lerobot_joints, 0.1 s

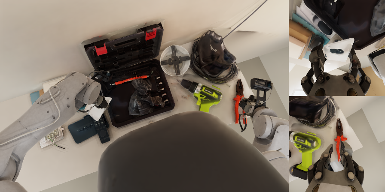R joints -118 -92 133 -133 -63 -2 65, 225 -467 97, 54 -24 -80, -48 -87 -6, 24. L joints 2 -58 12 -88 5 11 -68, 419 132 104, 3 -1 -100, -73 -68 -1, 78. Camera 170 12 1007, 23 -8 -97, -33 -94 0
{"right_j1.pos": -118.0, "right_j2.pos": -92.1, "right_j3.pos": 132.8, "right_j4.pos": -133.2, "right_j5.pos": -63.4, "right_j6.pos": -2.0, "right_j7.pos": 64.9, "right_grip.pos": 20, "left_j1.pos": 1.9, "left_j2.pos": -58.2, "left_j3.pos": 12.2, "left_j4.pos": -88.4, "left_j5.pos": 5.1, "left_j6.pos": 10.7, "left_j7.pos": -68.5, "left_grip.pos": 65}

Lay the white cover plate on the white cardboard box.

{"right_j1.pos": -118.0, "right_j2.pos": -92.1, "right_j3.pos": 132.8, "right_j4.pos": -133.2, "right_j5.pos": -63.4, "right_j6.pos": -2.0, "right_j7.pos": 64.9, "right_grip.pos": 21, "left_j1.pos": 0.5, "left_j2.pos": -55.6, "left_j3.pos": 13.2, "left_j4.pos": -88.8, "left_j5.pos": 7.2, "left_j6.pos": 3.6, "left_j7.pos": -67.9, "left_grip.pos": 48}
